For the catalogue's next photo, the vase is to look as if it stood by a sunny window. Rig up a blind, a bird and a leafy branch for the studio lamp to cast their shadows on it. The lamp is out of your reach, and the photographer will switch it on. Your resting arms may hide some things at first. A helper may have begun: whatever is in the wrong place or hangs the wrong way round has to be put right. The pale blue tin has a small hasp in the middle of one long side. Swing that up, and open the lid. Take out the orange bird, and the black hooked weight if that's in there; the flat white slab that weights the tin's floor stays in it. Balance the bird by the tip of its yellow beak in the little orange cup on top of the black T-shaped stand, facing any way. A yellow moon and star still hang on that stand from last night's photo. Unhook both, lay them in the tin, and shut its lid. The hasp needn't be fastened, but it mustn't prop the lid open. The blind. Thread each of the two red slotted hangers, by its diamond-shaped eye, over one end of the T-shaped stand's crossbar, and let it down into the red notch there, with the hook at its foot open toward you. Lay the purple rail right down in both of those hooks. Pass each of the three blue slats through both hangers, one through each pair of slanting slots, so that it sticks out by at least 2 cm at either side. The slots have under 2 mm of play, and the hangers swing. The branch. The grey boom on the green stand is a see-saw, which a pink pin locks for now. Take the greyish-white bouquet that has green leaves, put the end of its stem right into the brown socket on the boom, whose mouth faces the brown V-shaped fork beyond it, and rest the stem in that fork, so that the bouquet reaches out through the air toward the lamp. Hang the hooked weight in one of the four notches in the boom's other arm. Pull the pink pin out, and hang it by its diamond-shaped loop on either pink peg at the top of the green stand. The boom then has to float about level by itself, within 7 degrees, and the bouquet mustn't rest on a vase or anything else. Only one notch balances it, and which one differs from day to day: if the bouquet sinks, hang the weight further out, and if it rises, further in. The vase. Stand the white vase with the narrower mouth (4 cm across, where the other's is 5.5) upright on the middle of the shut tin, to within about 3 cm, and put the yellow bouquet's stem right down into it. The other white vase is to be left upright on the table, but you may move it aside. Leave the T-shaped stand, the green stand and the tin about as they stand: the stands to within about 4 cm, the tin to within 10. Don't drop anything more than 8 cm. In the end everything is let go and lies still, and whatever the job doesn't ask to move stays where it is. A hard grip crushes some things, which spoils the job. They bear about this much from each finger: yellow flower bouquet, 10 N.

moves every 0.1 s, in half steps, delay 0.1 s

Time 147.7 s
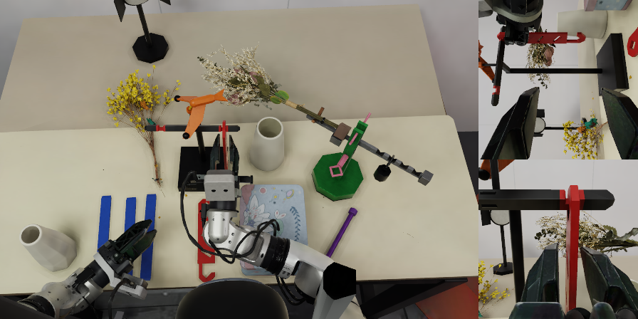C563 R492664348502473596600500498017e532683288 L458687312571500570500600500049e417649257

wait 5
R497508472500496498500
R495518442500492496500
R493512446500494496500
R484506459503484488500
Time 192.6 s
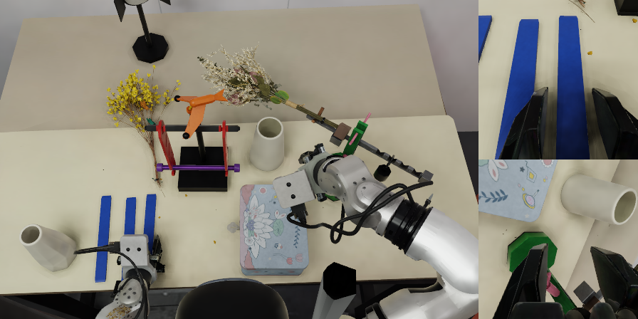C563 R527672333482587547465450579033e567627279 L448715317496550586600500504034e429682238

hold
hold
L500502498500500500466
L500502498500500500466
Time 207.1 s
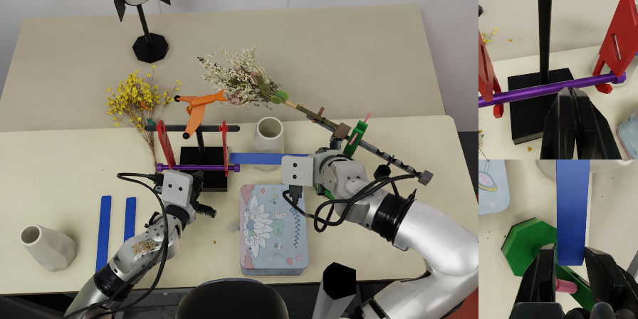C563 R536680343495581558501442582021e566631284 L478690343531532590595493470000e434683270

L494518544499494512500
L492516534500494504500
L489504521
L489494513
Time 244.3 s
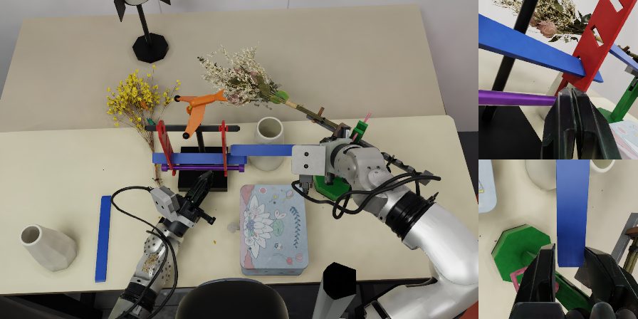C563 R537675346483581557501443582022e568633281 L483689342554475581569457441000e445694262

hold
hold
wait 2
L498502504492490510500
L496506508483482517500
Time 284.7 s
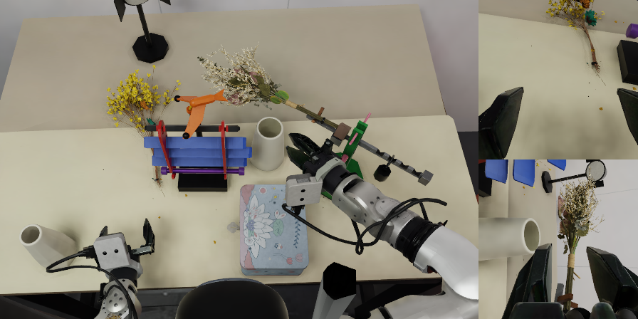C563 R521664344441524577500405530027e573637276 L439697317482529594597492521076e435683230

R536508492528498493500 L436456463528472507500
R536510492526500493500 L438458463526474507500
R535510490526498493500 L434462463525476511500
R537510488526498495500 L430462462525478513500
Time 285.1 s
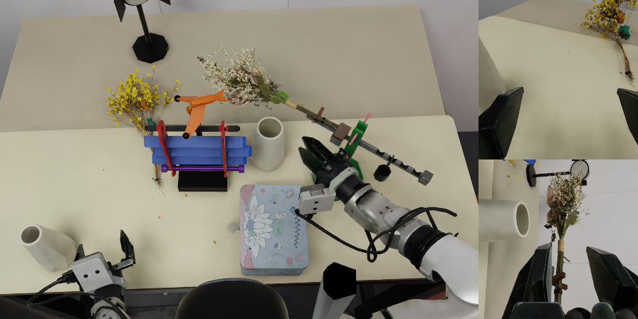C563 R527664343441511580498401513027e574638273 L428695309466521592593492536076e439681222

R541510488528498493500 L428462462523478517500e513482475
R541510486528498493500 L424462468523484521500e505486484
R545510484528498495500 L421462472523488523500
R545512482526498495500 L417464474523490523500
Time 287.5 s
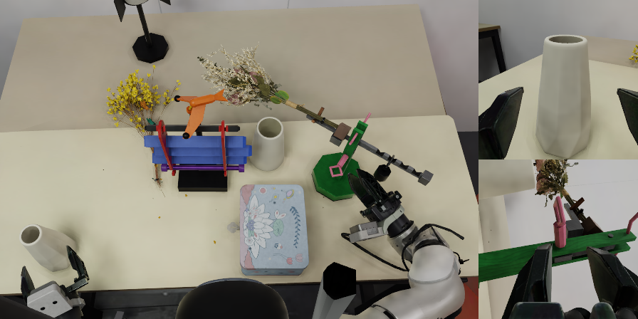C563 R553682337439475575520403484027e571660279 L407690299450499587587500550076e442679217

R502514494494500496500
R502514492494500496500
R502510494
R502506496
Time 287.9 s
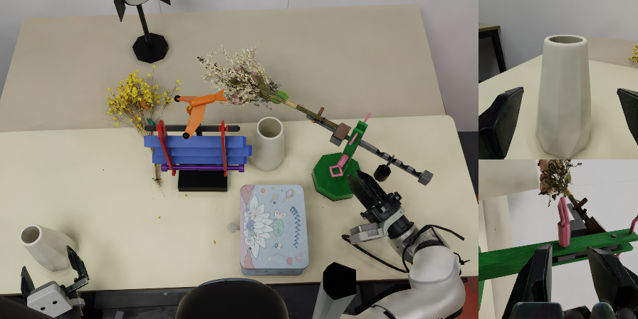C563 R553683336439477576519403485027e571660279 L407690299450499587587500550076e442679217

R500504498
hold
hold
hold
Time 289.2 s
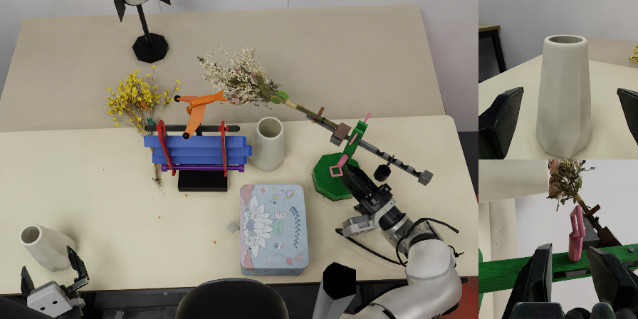C563 R549684341437482575513402487027e570659281 L407690299450499587587500550076e442679217

R489486519
R491486516e500506498
R493486512504502504500e500506498
R496488508
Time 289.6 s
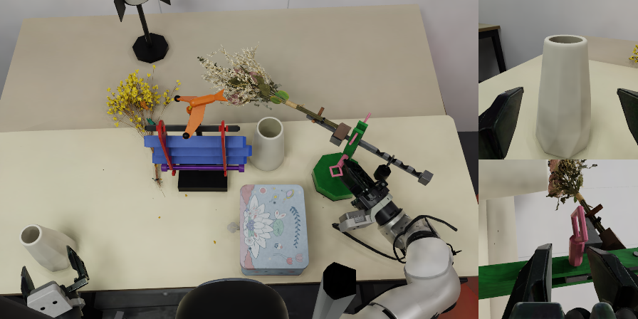C563 R548683343438482576513402487027e570660282 L407690299450499587587500550076e442679217

R494490506
R496490504
R496490504504498502474
R496492502504498502474
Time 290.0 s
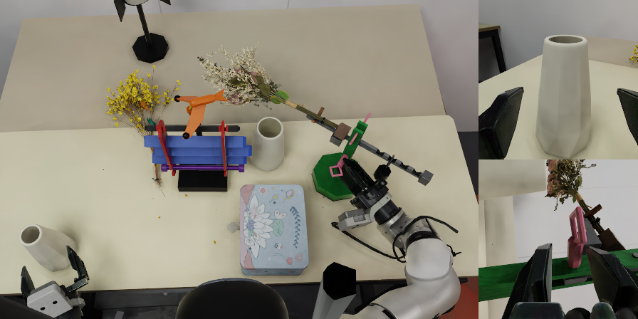C563 R548682343438481576513402486020e570660281 L407690299450499587587500550076e442679217

R498498502502500500488
R498498502500500500490
R498498502500500500490
R498500502500500500490
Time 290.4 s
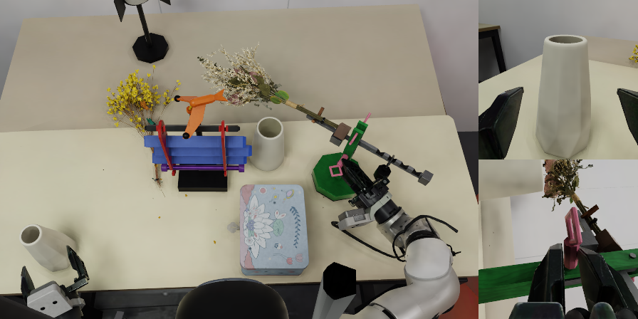C563 R547682343438480575514402485011e570660281 L407690299450499587587500550076e442679217

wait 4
R491500490
R483500479
R478500469
R470500462500496506490
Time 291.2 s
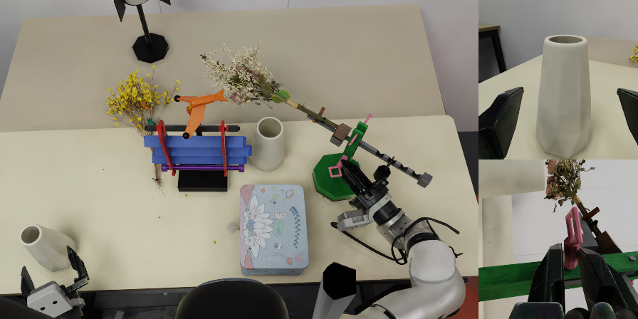C563 R547682342438481576511402485011e571658280 L407690299450499587587500550076e442679217

R481494473491502514490
R491488482483506525490
R501484490478510535490
R508486494476514537490
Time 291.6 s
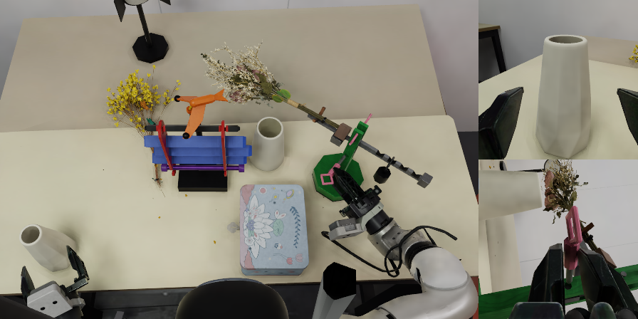C563 R543680338440480578520402490011e573655277 L407690299450499587587500550076e442679217

R510484499474514539490
R512484499474514541490
R512484499474514541490
R512484499474514541490
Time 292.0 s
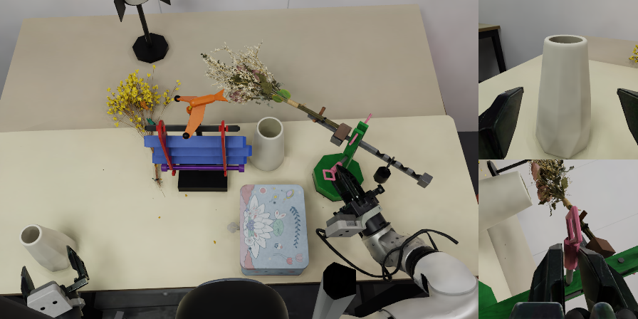C563 R543678338450481585540408502011e575653275 L407690299450499587587500550076e442679217

R512482501476514541490
R512484501476514543490
R512482501478512543490
R510482501478512543490
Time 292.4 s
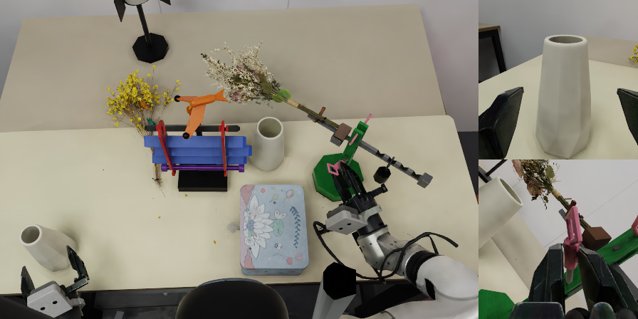C563 R544675338461484591561421512011e575650273 L407690299450499587587500550076e442679217

R510480501480512543490
R508478500480512543490
R508478500480512543490
R508478500480512543490
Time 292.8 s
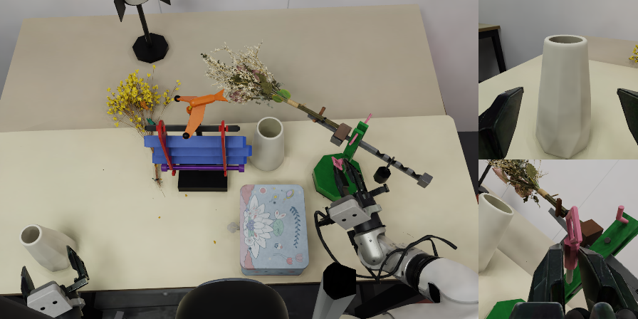C563 R545672339470487595578440517011e576648271 L407690299450499587587500550076e442679217

R506480500482510545490
R506480500482510545490
R504480502482510545490
R504480502482510543490
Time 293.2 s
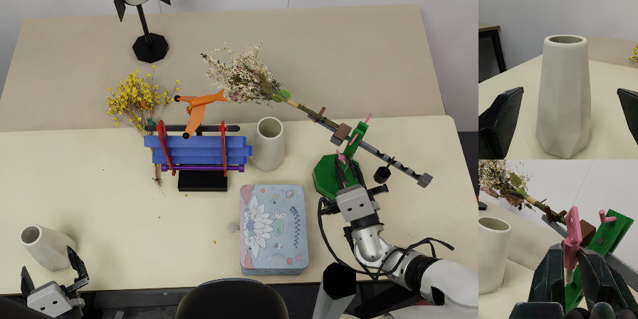C563 R545668339478492597592464518011e576645270 L407690299450499587587500550076e442679217

R502486502482508543490
R502486500484508543490
R500490500482508545490
R500490500482508543490
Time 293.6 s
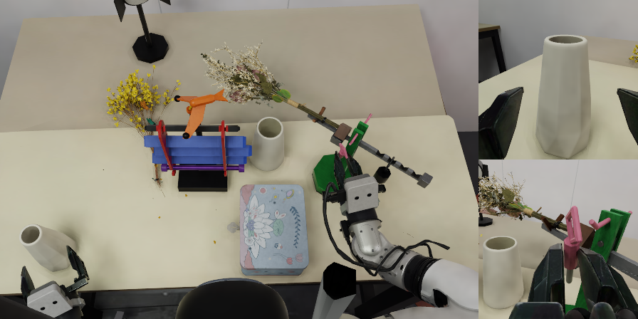C563 R545666340483498598598490517011e576643269 L407690299450499587587500550076e442679217

R500496498478508543490
R500500496476508541490
R502500496485508527490
R504500496493506512490
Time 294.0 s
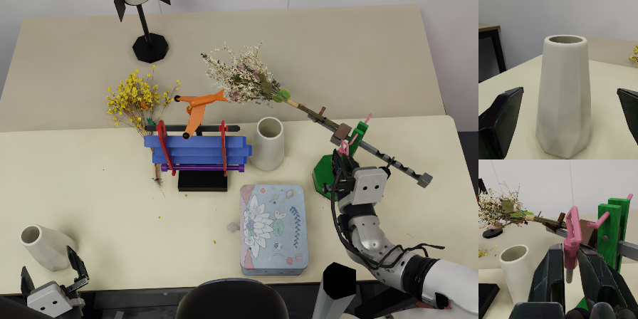C563 R544665340486507599598516513011e576642269 L407690299450499587587500550076e442679217

R504500498
R504500498
R504500498
R504498498
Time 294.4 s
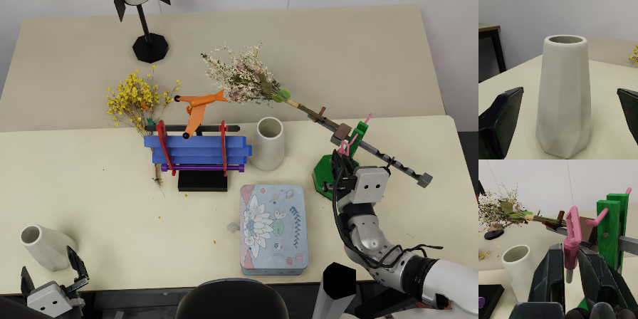C563 R544665340487509599597520511011e576641269 L407690299450499587587500550076e442679217

R504500498
R504502498
hold
hold
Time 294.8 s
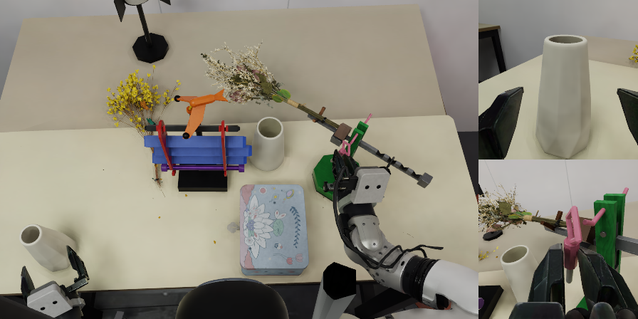C563 R544665340488509599597520510011e576642269 L407690299450499587587500550076e442679217

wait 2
R504500504508498500490
R506498506516496499490
R509500514514496499490
R511502517506498498490
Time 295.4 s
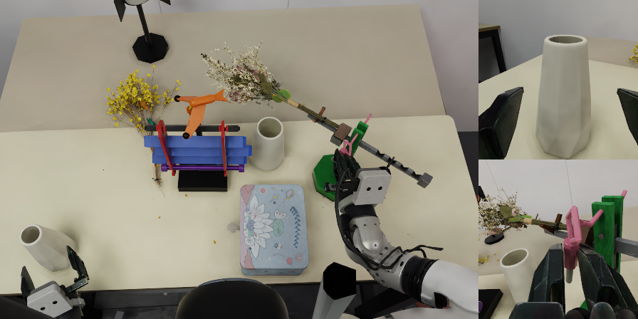C563 R545665340487504599597520512011e576643269 L407690299450499587587500550076e442679217

R511504515
R511508513
R509508512
R509508512
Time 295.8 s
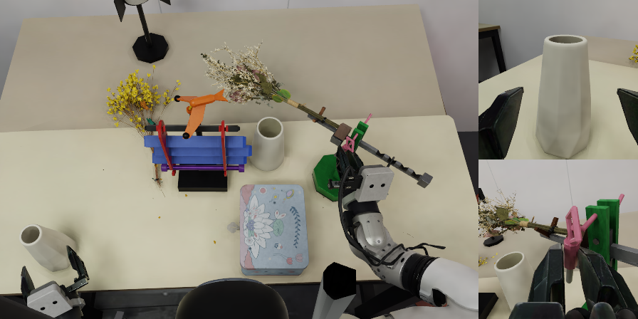C563 R546666343486502599597519514011e576644270 L407690299450499587587500550076e442679217

R507512510
R506516506
R504514504
R504510502
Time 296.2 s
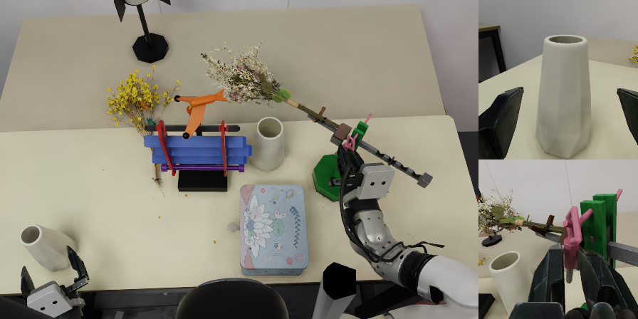C563 R547667344486502599597519513011e576645271 L407690299450499587587500550076e442679217

R500504500
R500504500
R500504500
R500504500500500500514
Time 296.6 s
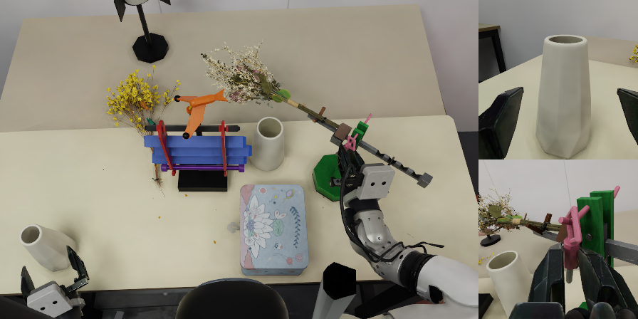C563 R548668344486502599597519513011e576646271 L407690299450499587587500550076e442679217

R500502500500500500513
R500502500500500498509
hold
hold
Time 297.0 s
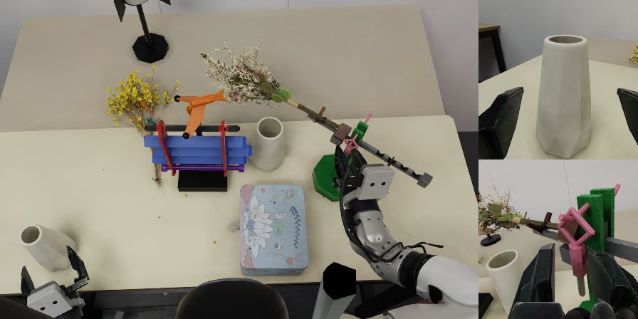C563 R548668344486502599597519513022e576646271 L407690299450499587587500550076e442679217

hold
hold
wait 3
R503500476 L491498516
R506500456 L483498527
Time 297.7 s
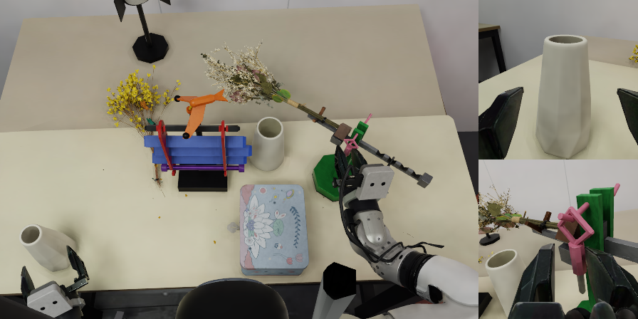C563 R548668344486503599597518513022e576645271 L407690299451499587587500549076e442679218

R505498448 L476502531
R498496468 L481504515
R495496486 L483504513
R496498496 L483502517
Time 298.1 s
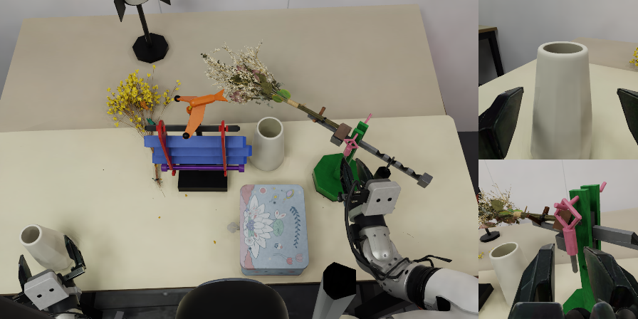C563 R549668338487502599598518513022e577643267 L405689304451499587587500549076e439681222

L481500521
L481500515
L483500511
L485500511
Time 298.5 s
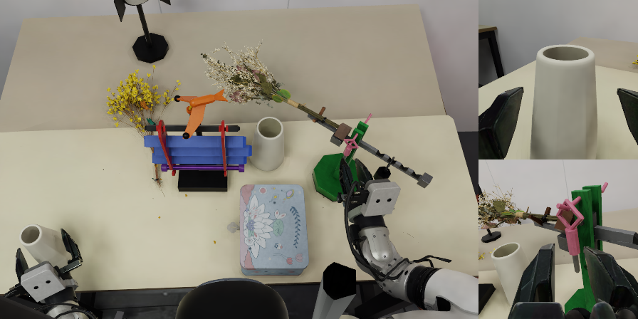C563 R549668337487502599597518513022e577643267 L403690307451499587587500549076e437682225

L487498513
L487498513
L490498509
L492500506
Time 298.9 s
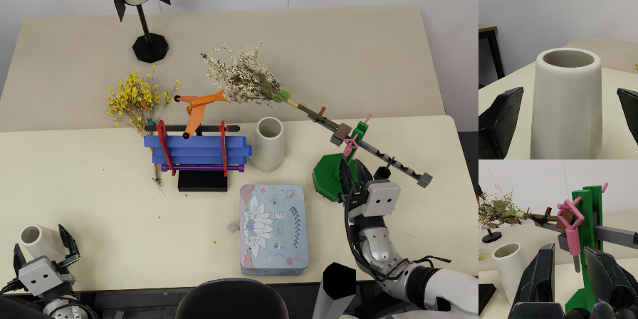C563 R549668337487502599597519513022e577643267 L401690309451499587587500549076e436682227

L494498502
L494498502
L496496500
L496496500500498500460
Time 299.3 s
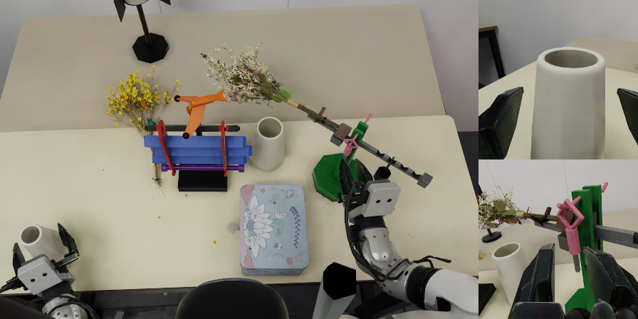C563 R549668337487502599597519513022e577643267 L401690310451500587587500549076e436682227

L498496500500498500460
L500498502500500500460
L500498502502500500460
L500498500502500500460
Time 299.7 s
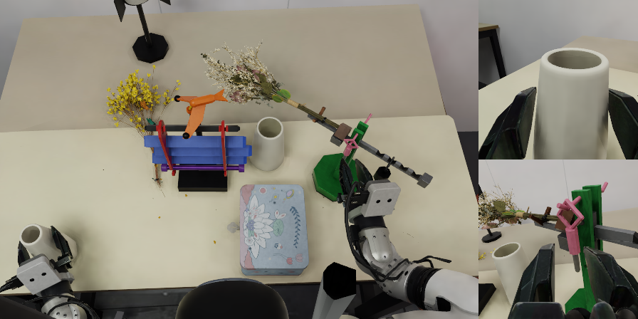C563 R549668337487502599597519513022e577643267 L400690310450500587587500550054e436682227

L500498500502500500460
hold
hold
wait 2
L502468502
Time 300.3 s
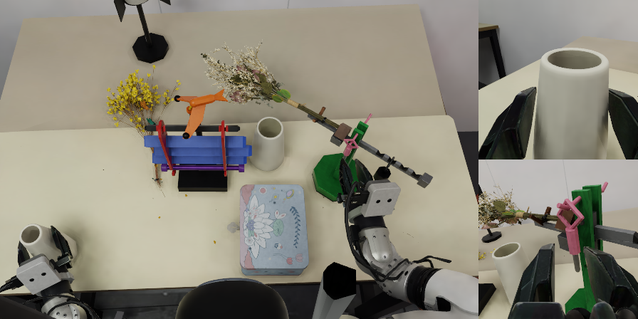C563 R549668337487502599597519513022e577643267 L400690310450500587587500550054e435682227

L506438506
L533430516502514500490
L559444523506526498490
L557466521504526498490
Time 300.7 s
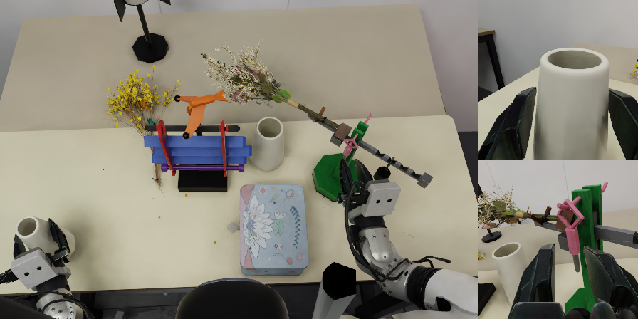C563 R549668337487502599597519513022e577643267 L404682311454499589589499546054e433679226

L563474521506528498490
L571480522506532500490
L567486519504530498490
L571486520504532498490
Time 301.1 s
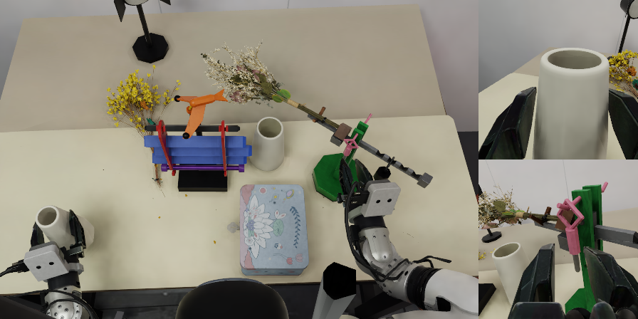C563 R549668337487502599597519513022e577643267 L414677315470497595595497530054e432677226

L577482520506534498490
L569486517506532498490
L571484518506532498490
L577484518506534498490
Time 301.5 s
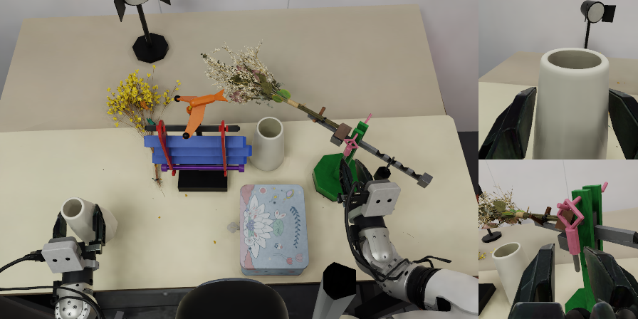C563 R549668337487502599597519513022e577643267 L426675318488495599599496512054e430677228

L571486514504532498490
L574488512504532498490
L579488512504534498490e495510522
L570488512504532498490
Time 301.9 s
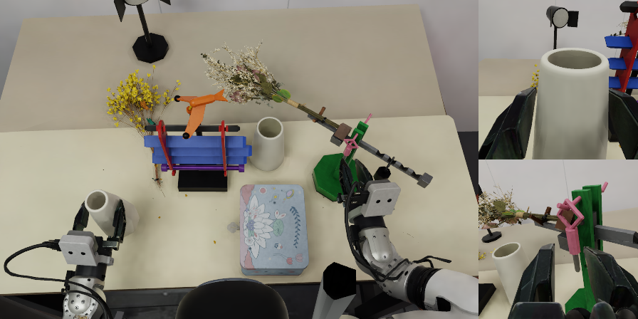C563 R549668337487502599597519513022e577643267 L438672321507491599600496492054e429677231

L572490508502532498490
L578490508502534498490
L570490506502530498490
L570492504502532498490
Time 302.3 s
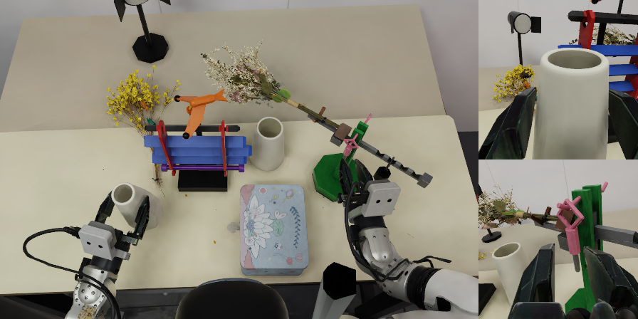C563 R549668337487502599597519513022e577643267 L451670323526488596596496473054e428679236

L578490504500536498490
L568490503502532498490
L568494499500532500490
L576494500500536500490
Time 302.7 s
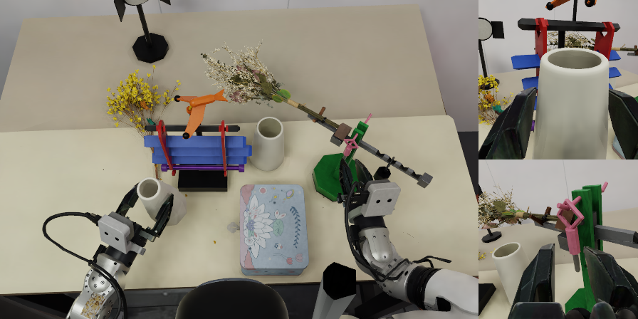C563 R549668337487502599597519513022e577643267 L463667324544486589589497455054e426679242

L564494501500530500490
L566498499498530500490
L572496498496534500490
L562494497498530500490
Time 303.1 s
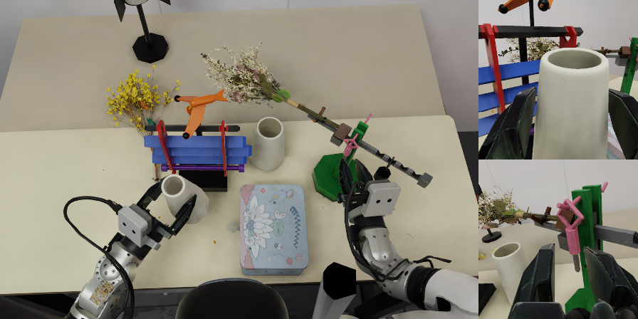C563 R549668337487502599597519513022e577643267 L475665324560485578579498439054e426680249

L564498495496530502490
L572498494496534504490
L564496493498530502490
L565502491494530504490
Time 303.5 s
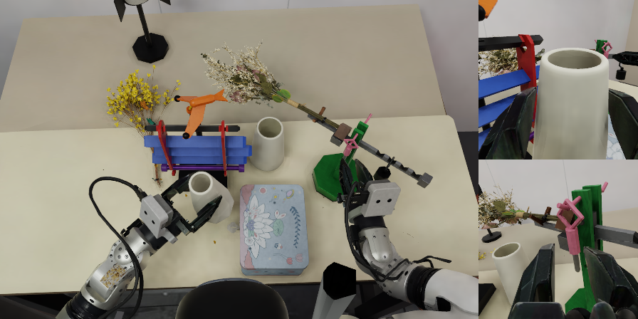C563 R549668337487502599597519513022e577643267 L486663324574485565566500425054e427681258

L573500490494534506490
L567496489496530504490
L569502487494528506490
L571504488492528508490
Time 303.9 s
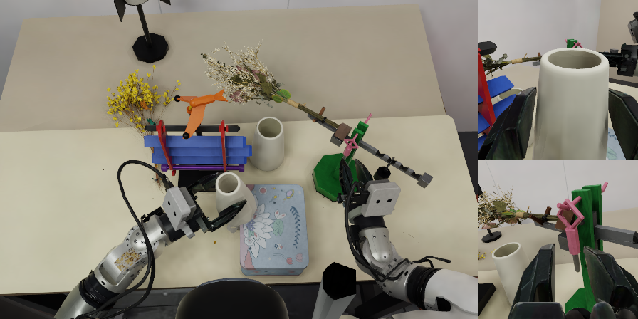C563 R549668337487502599597519513022e577643267 L498662322585488551551500414054e430681267

L571500486494530510490
L543506490494518508490
L536506492494514506490
L536500492496514506490
